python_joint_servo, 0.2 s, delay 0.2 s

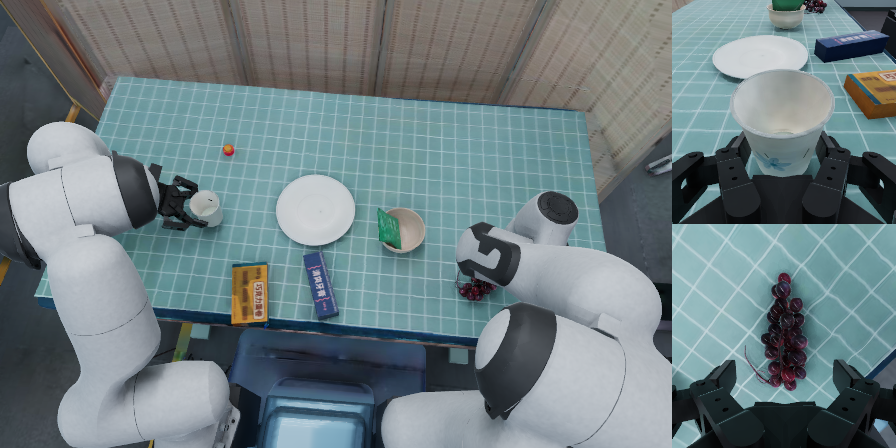R joints 6 -8 -31 -160 -9 153 -11, 350 -395 109, 0 0 -100, -77 -64 0, 85. L joints 14 36 16 -117 -58 97 114, 468 314 58, -1 -87 -50, -100 1 1, 58. Camera -28 -44 1160, 40 2 -91, 7 -100 1
right.servo_j([0.109, -0.138, -0.534, -2.789, -0.149, 2.666, -0.193])
right.gripper.move(0.085)
left.servo_j([0.240, 0.633, 0.287, -2.040, -1.011, 1.699, 1.993])
left.gripper.move(0.058)

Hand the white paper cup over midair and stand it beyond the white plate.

right.servo_j([0.109, -0.127, -0.533, -2.783, -0.150, 2.666, -0.189])
left.servo_j([0.247, 0.678, 0.278, -2.022, -1.024, 1.715, 2.016])
left.gripper.move(0.018)
